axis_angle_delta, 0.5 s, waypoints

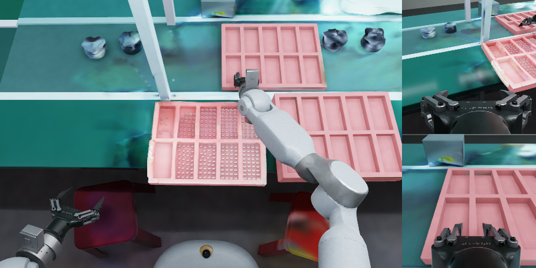R 800 -146 23, 79 1 -61, 0 -100 -1, 40. L 298 353 152, 77 -19 -60, -26 -96 -3, 102. Camera 157 -12 1016, 36 3 -93, 2 -100 -3

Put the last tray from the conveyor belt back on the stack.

right position: -0.2 0.0 0.0; rotation: -0.20 0.65 -0.74 0.5; gripper: 0.0
